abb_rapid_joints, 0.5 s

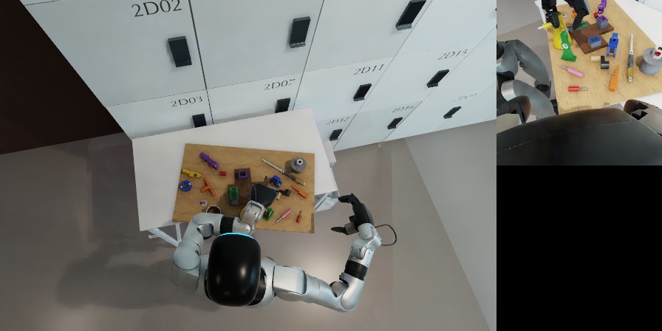R joints 15 -60 -28 1 9 18 41, 235 -317 157, 14 81 -57, 97 -23 -8, 95, tips -32 27 135, -36 137 126, -55 42 57. L joints -52 5 -75 -7 59 73 -45, 251 -84 109, -18 -28 -94, 84 -54 0, 36, tips 28 60 129, 33 106 128, 56 43 50. Camera -14 -21 1181, 36 2 -93, 8 -100 1
T_ROB_R: MoveAbsJ [15.0,-59.7,-28.5,0.5,9.3,17.8,40.6], vmax, fine, tool0;
T_ROB_R: g_MoveTo 95.0;
T_ROB_R: Set_thumb [-32.2,26.6,134.6];
T_ROB_R: Set_index [-36.0,137.4,126.0];
T_ROB_R: Set_middle [-55.4,41.8,56.7];
T_ROB_L: MoveAbsJ [-51.7,4.7,-75.4,-7.1,59.1,72.6,-45.5], vmax, fine, tool0;
T_ROB_L: g_MoveTo 35.6;
T_ROB_L: Set_thumb [27.8,60.1,128.6];
T_ROB_L: Set_index [32.6,105.6,127.8];
T_ROB_L: Set_middle [56.3,42.6,50.0];

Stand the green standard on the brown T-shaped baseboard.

T_ROB_L: MoveAbsJ [-48.5,2.8,-75.5,-4.8,58.7,71.5,-41.4], vmax, fine, tool0;
T_ROB_L: g_MoveTo 31.7;
T_ROB_L: Set_thumb [28.0,59.5,128.7];
T_ROB_L: Set_index [32.8,106.2,127.9];
